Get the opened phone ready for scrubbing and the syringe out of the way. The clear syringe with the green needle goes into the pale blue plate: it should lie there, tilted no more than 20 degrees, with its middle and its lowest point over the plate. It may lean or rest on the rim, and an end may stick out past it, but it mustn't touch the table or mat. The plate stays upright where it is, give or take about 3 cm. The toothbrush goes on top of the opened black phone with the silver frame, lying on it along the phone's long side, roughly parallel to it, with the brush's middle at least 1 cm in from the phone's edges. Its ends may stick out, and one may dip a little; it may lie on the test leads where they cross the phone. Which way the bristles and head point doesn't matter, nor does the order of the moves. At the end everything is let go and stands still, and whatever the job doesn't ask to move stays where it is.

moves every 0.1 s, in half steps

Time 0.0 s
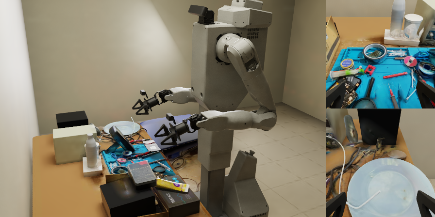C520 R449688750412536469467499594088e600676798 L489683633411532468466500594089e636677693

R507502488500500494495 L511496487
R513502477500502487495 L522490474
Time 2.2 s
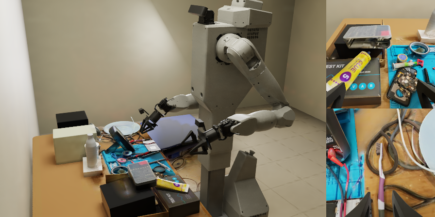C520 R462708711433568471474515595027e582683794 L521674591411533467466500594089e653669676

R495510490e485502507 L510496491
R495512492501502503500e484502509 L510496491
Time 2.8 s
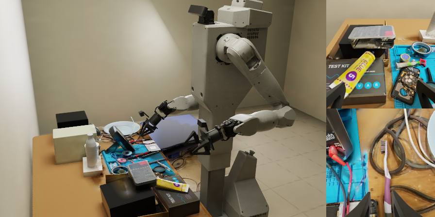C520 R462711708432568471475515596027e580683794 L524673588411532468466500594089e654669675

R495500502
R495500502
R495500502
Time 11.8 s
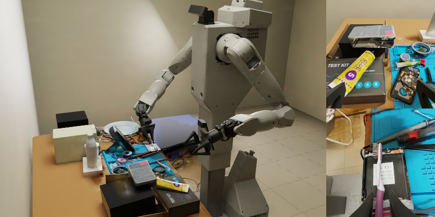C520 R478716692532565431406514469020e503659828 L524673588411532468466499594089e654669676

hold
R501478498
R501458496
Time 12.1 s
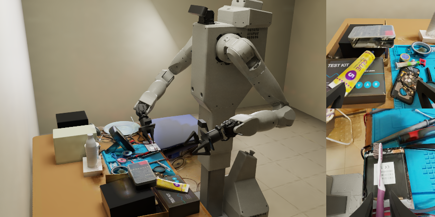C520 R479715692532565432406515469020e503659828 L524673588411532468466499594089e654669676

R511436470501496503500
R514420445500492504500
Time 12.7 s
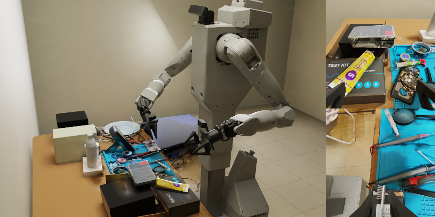C520 R484703677534569436408510461020e496659816 L524673588411532468466499594089e654669676

R516498451502492505500
R516500444504490506500
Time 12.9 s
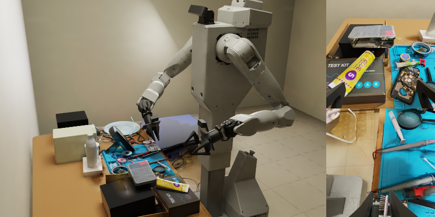C520 R487704672535570438409509459020e494660810 L524673588411532468466499594089e654669676

R515498429504488508500
R520492441500490504500
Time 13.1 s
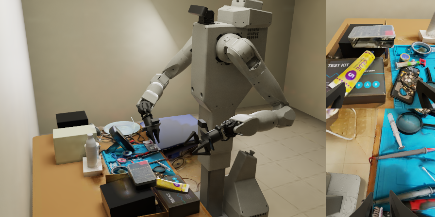C520 R487704667536572440410508456020e493661805 L524673588411532468466499594089e654669676

R521492444500490504500e494510442
R517500442504490506500
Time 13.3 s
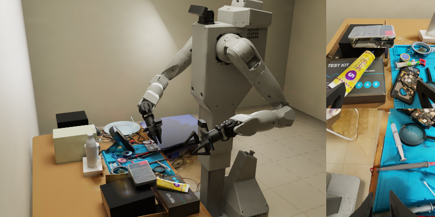C520 R490704661537573442412506452020e491662798 L524673588411532468466499594089e654669676

R520504428504490508500
R521494442500490504500
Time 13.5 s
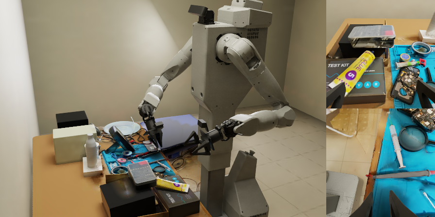C520 R492705655537574445414505449020e491662792 L524673588411532468466499594089e654669676

R521490444500490504500
R517500442502490505500
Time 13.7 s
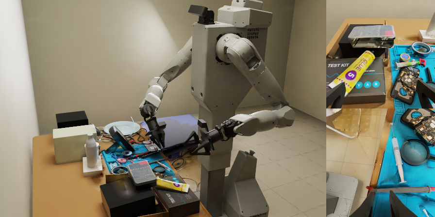C520 R494704650538575446416504447020e490662786 L524673588411532468466499594089e654669676

R517504430504488508500
R520494446500490504500
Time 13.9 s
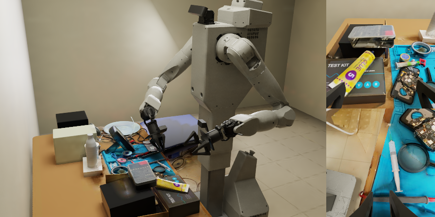C520 R496705644538577449417503444020e489661780 L524673588411532468466499594089e654669676

R519490447500492504500
R515496454502492505500
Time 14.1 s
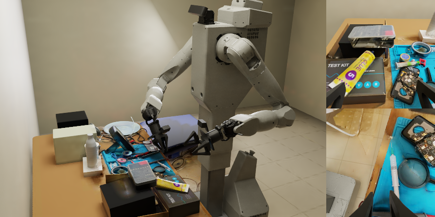C520 R498704640539577449419503441020e489661776 L524673588411532468466499594089e654669676

R508504456504494506500
R513496458500494504500
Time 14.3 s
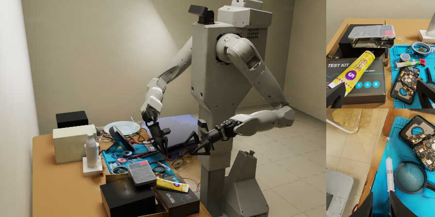C520 R499705636538579451420502440020e488659770 L524673588411532468466499594089e654669676

R512494466501494503500
R509498480
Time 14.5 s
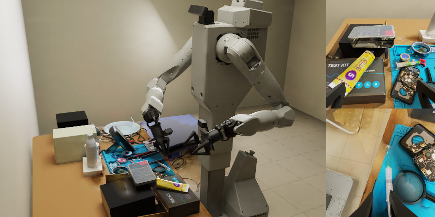C520 R500704633539579452421501438020e488659767 L524673588411532468466499594089e654669676

R504500484501498503500
R503502486
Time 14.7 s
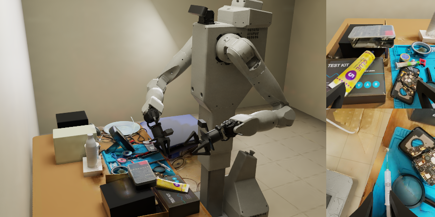C520 R501704631539579453422501438020e488659765 L524673588411532468466499594089e654669676

R503502486501496503500
R506500485
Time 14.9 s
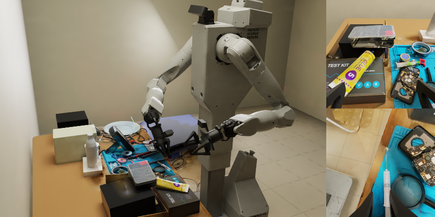C520 R501705630538580454422501437020e488658764 L524673588411532468466499594089e654669676

R506496483
R504498482499498502500
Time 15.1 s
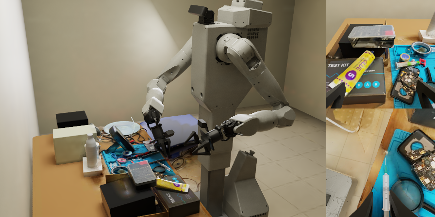C520 R502704629539580454423501437020e488658762 L524673588411532468466499594089e654669676

R502500488
R500500494
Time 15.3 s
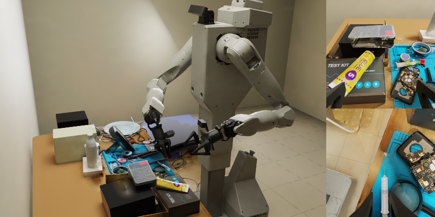C520 R502704628538580454423500436020e488658761 L524673588411532468466499594089e654669676

hold
hold
